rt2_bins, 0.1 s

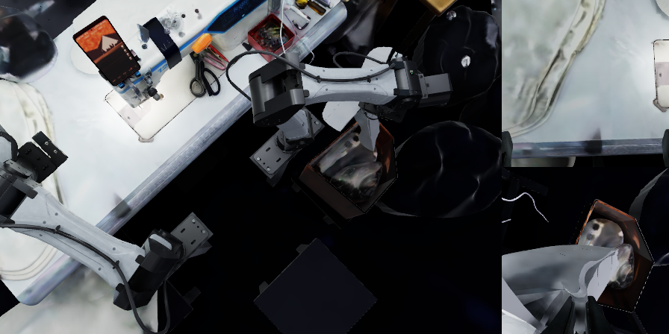R -102 -405 133, 9 -24 -97, -93 -37 0, 8. L 284 253 308, 47 -1 -88, -2 -100 0, 98. Camera -117 42 1075, 13 -12 -98, -70 -72 0

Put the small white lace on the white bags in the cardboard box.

0 119 132 121 130 129 124 255 128 128 128 128 128 128 0
